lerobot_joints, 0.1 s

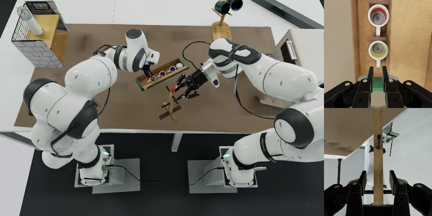R joints 17 -15 6 -146 67 100 49, 258 -50 201, -46 78 -43, -86 -51 0, 42. L joints 40 -12 -77 -132 -22 134 40, 435 110 100, 4 -10 -99, -86 -51 2, 17. Camera -203 21 1079, 40 0 -92, 1 -100 0
{"right_j1.pos": 16.9, "right_j2.pos": -15.0, "right_j3.pos": 5.7, "right_j4.pos": -145.9, "right_j5.pos": 67.0, "right_j6.pos": 99.7, "right_j7.pos": 48.9, "right_grip.pos": 48, "left_j1.pos": 40.2, "left_j2.pos": -12.2, "left_j3.pos": -77.0, "left_j4.pos": -131.8, "left_j5.pos": -22.1, "left_j6.pos": 133.6, "left_j7.pos": 40.2, "left_grip.pos": 20}

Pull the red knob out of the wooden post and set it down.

{"right_j1.pos": 16.9, "right_j2.pos": -15.0, "right_j3.pos": 5.7, "right_j4.pos": -145.9, "right_j5.pos": 67.0, "right_j6.pos": 99.7, "right_j7.pos": 48.9, "right_grip.pos": 48, "left_j1.pos": 33.4, "left_j2.pos": -22.8, "left_j3.pos": -70.2, "left_j4.pos": -130.8, "left_j5.pos": -27.3, "left_j6.pos": 126.7, "left_j7.pos": 32.5, "left_grip.pos": 25}
